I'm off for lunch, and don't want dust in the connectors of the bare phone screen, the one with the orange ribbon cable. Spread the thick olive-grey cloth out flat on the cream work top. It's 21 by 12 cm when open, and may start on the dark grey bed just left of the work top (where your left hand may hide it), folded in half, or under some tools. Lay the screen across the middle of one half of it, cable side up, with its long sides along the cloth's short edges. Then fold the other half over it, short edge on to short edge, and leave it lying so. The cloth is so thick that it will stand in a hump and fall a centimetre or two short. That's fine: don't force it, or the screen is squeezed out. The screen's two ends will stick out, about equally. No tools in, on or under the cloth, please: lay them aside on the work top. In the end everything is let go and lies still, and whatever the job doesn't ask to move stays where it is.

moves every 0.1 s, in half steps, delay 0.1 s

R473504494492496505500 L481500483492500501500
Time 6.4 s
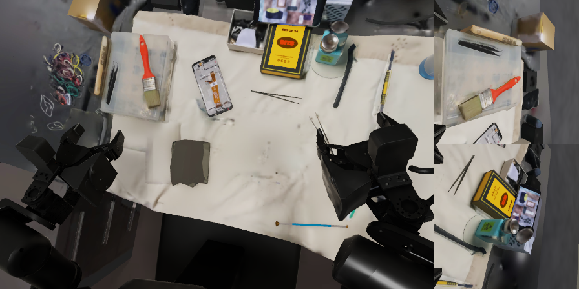C604 R530647261477559577596502526105e526637146 L393648259512560579599500485105e374640147

R447510486485492509500 L463502469486500503500
R429506485483488511500 L445494462484498503490
R429506485483488511500 L436496457480498506490e383462515
R429504485483488511500 L422500448474496506492e364442508
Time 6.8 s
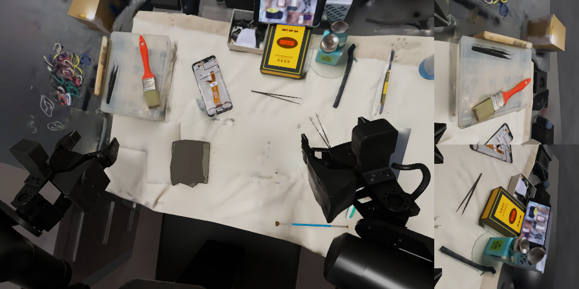C604 R520649258470566569595512530105e528638150 L389648253513566574599499483100e369638148

R431508485489486511500 L409496439470496506491e357424497
R457502493488494505500 L426494454478496504493e385430489
R457504491484496505500e607460530 L426494454476496504495e396420480
R443506486476498506500e628450544 L430500453476496504500
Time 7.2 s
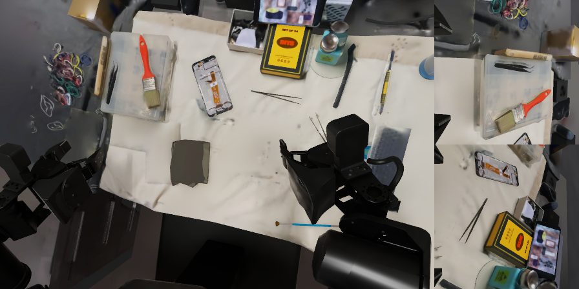C604 R509651256461568562591520536105e529638154 L379648244511576564599500483090e349628147

R454500481476498504500e622450545 L454504469484498503500
R438492473472500504493e599460559 L456504471486498503494e452436474
R421488464470502504493e587464565 L453502461482500503494e446420470
R409486461466504505494e589458565 L442502454480498506495
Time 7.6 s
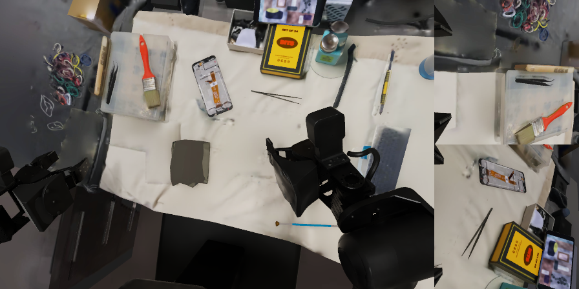C604 R502655256460572556591523536102e538635158 L369648237509584554599499484086e337615144

R400490456464508501489e590452569 L455502465484498503500
R400500452460512495491e576456574 L466502477488498503500e475450484
R404516445455514489493e550468578 L473502482492500503500e477446484
R406528445455514485487e524482582 L483500487
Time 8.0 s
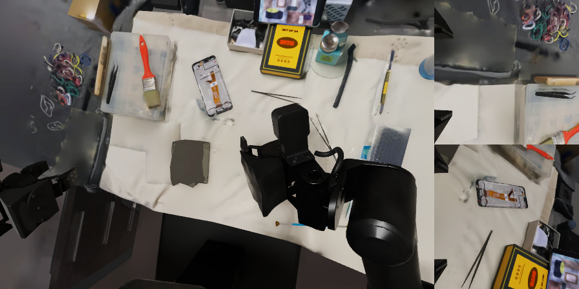C604 R487652254461577551592527529091e547631166 L361649231508589545599499485083e331605140

R408532451461512483489e498496580 L494498494
R411524463473506486492
R418514476481506489488 Le488468495
R418510478483508491490e518456609 Le485462493
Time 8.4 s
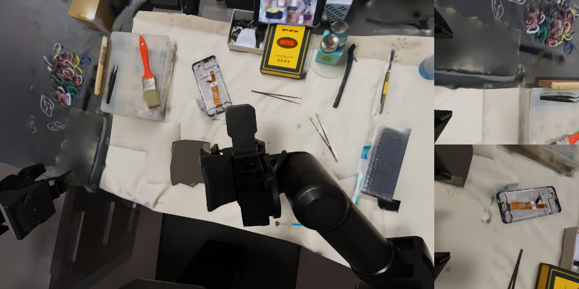C604 R471657246474590534596523514079e547629181 L360649230507589544599500485083e330601139

R428512479483508487492e533424640
R432512479483504485487
R430512481485506485489
R433512485487506485492 Le490470497
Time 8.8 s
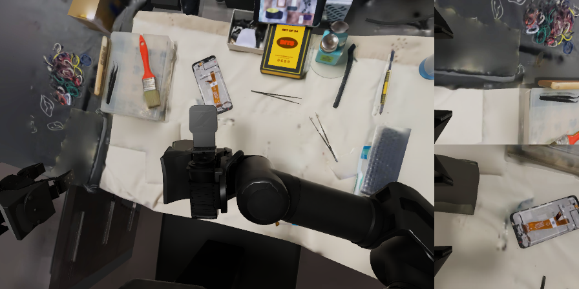C604 R456659241481596522598519503065e547619205 L360649229507589544599500484083e328597138

R433510485485506485488 Le488466497
R433510487485508485489e414436605
R437508491489506487492
R460504495493504492500
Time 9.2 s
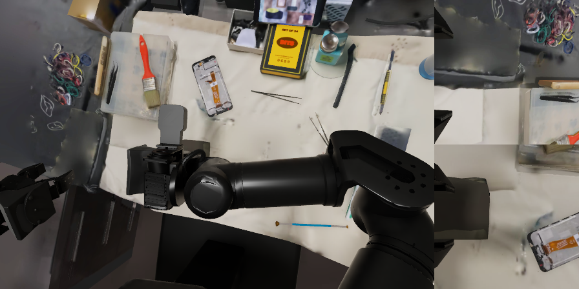C604 R442662237491599511599510495052e534607227 L360649229507589544599500485083e327594137

R468506496494504494493e452476532
R469508494491506493493e452474530 Le492480501
R468504496495504492495 Le492480499
R474504498496504494500
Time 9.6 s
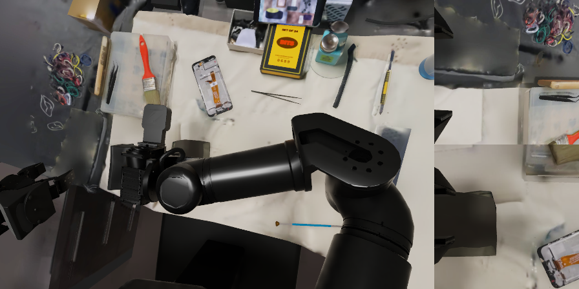C604 R435663236496600506599505491045e524603233 L360649230507589544599500484083e327593137

R480504496496502496500
R484504497496502498500e476468522
R488502497496502498500e476458526
R492500505
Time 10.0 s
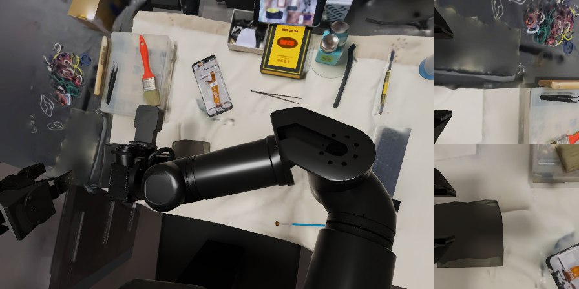C604 R431664234497600501599503489045e518601236 L360649229507589544599500484083e327592137

R490500503500502496500
R490502499e477472516
R490502499498502498500e477462518 Le496488500
R496500504 Le496486500
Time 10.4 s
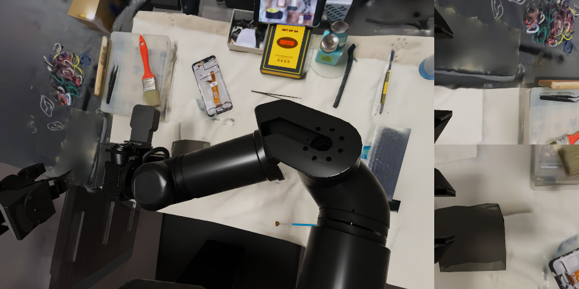C604 R428664233499600500599501488045e514596239 L360649230507589544599500484083e326591137

R498500504
hold
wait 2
R500520500
R500536500
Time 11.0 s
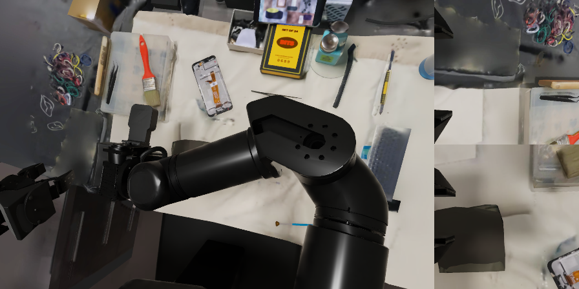C604 R428664234499600501599501488045e513594240 L360649229507589544599500484083e326590137

R504538496
R502530496e490494503
R500526496e488490505
R502520502500502498500
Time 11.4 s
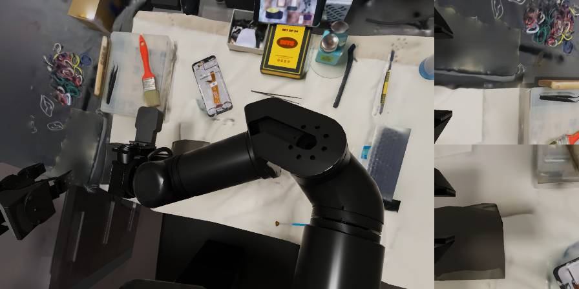C604 R428670233499600500599501488045e512595240 L360649229507589544599500484083e326590137

R504518502
R500514500
R500512498
R500512498
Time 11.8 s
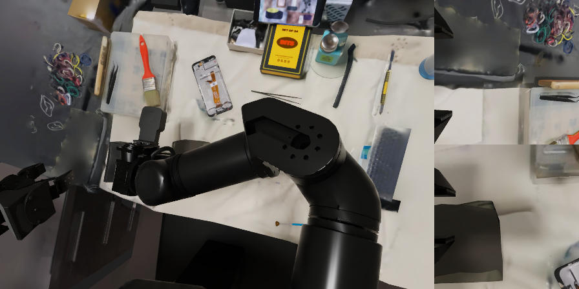C604 R428673234500600500599500486045e511595240 L360649230507589544599500484083e326590137

R500512498
R500512496
R500508496
R500506498500498500460
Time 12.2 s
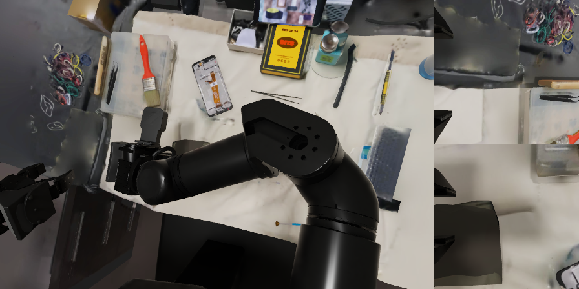C604 R428675234500600500599500486045e510596239 L360649230507589544599500484083e326590137

R500504498500498500460
R500502498500500500467
R500502498500500500486
R500502498500500500492
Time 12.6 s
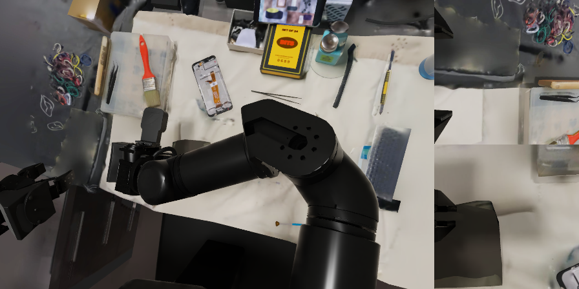C604 R428676234500600500599500487009e510596239 L360649230507589544599500484083e326590137

R500500498500500500492
R500500498500500500492
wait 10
R508472499498500500492
R516446499494498502492
